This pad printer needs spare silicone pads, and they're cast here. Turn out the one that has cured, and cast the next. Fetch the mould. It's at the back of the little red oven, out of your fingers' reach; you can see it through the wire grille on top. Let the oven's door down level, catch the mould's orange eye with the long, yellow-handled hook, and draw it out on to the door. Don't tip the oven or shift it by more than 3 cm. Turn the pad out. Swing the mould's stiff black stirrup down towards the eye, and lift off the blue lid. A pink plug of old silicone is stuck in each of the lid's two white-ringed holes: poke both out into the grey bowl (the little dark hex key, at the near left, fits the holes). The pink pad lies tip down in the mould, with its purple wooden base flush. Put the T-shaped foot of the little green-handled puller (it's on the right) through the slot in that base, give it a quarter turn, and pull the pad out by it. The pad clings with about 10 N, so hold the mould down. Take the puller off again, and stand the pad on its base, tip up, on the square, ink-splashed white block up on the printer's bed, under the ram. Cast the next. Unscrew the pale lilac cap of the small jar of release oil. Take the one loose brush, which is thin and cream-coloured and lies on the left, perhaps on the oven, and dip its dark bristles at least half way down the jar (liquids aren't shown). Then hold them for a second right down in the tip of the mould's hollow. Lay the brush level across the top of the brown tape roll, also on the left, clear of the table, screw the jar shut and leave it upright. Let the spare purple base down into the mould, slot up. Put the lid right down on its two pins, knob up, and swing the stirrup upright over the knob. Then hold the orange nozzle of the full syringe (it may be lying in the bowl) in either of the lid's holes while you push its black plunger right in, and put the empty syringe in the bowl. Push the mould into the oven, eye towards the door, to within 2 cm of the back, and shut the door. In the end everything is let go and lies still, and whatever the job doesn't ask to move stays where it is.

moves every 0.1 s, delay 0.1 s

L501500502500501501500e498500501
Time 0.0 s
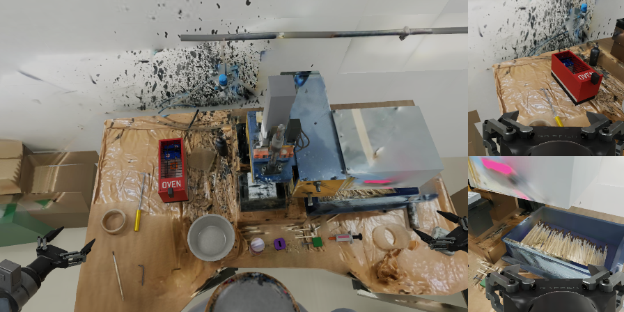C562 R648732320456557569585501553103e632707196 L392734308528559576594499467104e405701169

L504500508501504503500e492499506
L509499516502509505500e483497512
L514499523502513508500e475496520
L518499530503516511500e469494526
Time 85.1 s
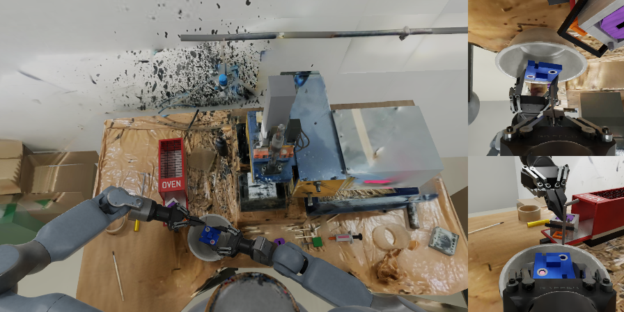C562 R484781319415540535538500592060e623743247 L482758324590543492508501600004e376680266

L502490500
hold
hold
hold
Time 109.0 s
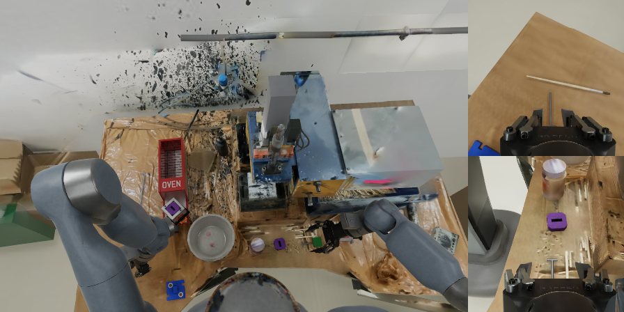C562 R573791317443582494487498599050e648694247 L421786289463591482445494583030e433627300

R500507499500501500467
R500508499500500500479
R500507499499500500490
R500507499
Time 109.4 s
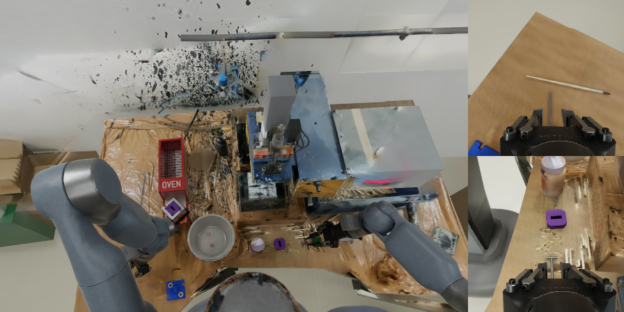C562 R573793316443582494487499599018e648695246 L421786289463591482445494583030e433627300

R500507500
R500506500
R500505500
R500504500
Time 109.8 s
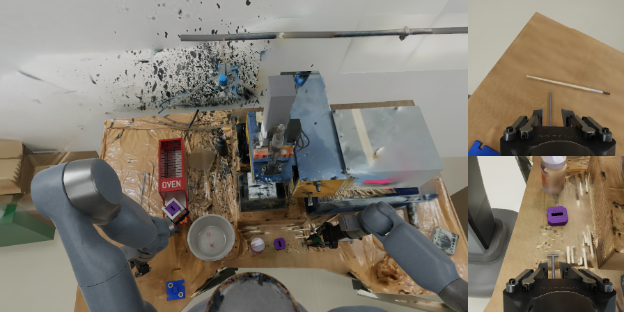C562 R573795316443582493488499599018e648697247 L421786289463591482445494583030e433627300

R499504500
R499504500
R500504500
R500503500
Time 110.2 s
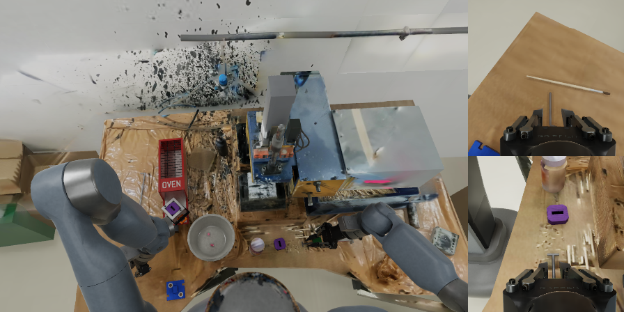C562 R573796316443582493487499599018e648698247 L421786289463591482445494583030e433627300

R500500500
hold
hold
hold
R500501500
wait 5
R500501500500500500483
R500501500500500500483
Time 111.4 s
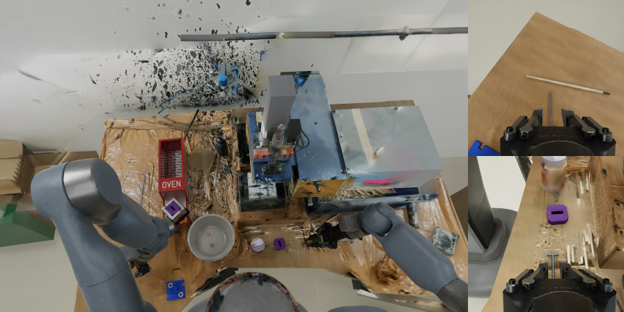C562 R573797316443582494488499599009e648698247 L421786289463591482445494583030e433627300

R500501499500500500492
hold
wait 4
R500479499
R500458499
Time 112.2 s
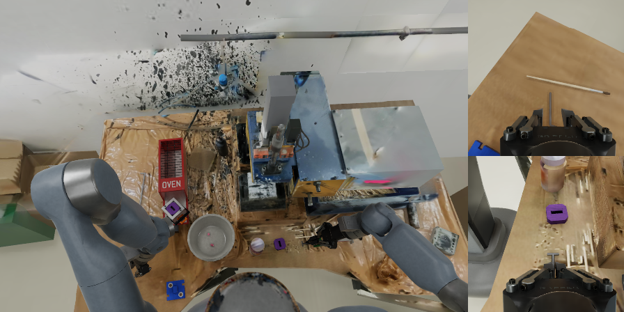C562 R573794316442582493488500599004e648694246 L421786289463591482445494583030e433627300

R500446503
R499447500
R499469500
R499490501
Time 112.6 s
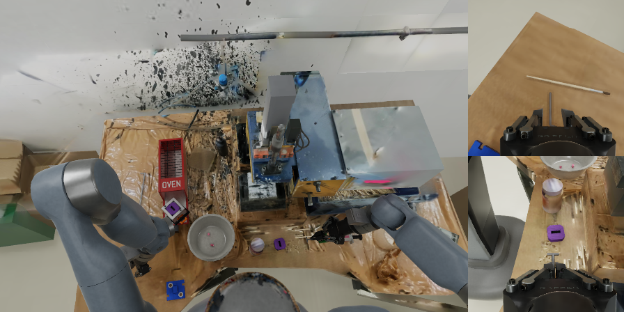C562 R573776317443582494488499599004e650681246 L421786289463591482445494583030e433627300

R499499499
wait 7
L508497507501501498500e499496496
L530487524505506493500e496484484
L556471545510512487500e492469466
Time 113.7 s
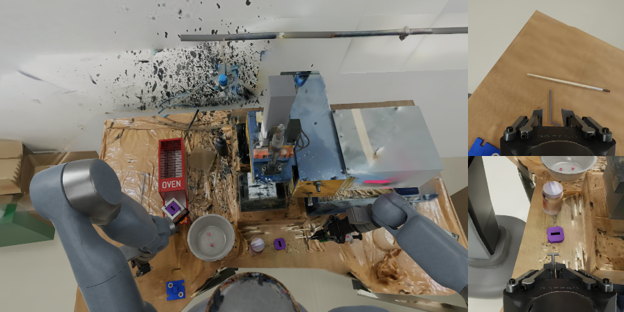C562 R573776316443582494488499599004e650680246 L426784293466593485447494585030e432623295

L574453556514518484500e488461450
L579437557518522485500e487460440
L576428548519524488500e487464435
L564429534518524492500e488473438
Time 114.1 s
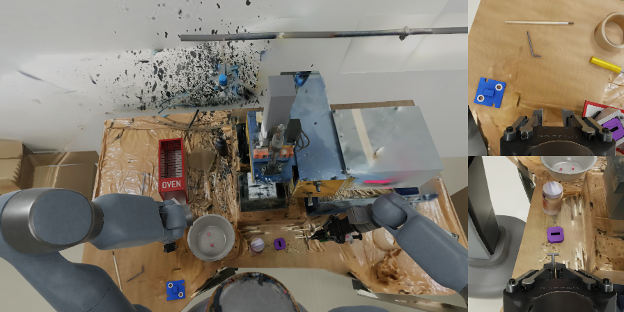C562 R573776316443582494488499599004e650680246 L459759314487598514473483595030e428610276

L547441522515520495500e490482448
L528462510509512498500e494490467
L511485503504504499500e497497487
L502497501
